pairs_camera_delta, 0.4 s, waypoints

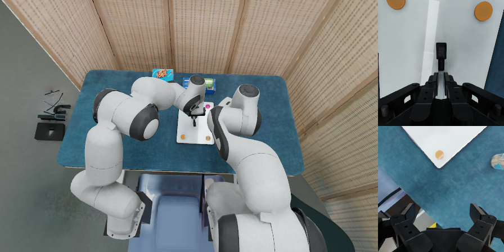R 199 28 995, -2 46 89, 69 -64 34, 85. L 31 -58 1239, -3 47 88, -100 6 -6, 9. Camera 1124, 2 -47 -88

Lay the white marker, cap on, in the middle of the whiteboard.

R: position x=+0 y=+0 z=+0 grip=+1 | L: position x=+12 y=+12 z=+11 rotation rx=+0.4 ry=-0.1 rz=+0.0 grip=-9
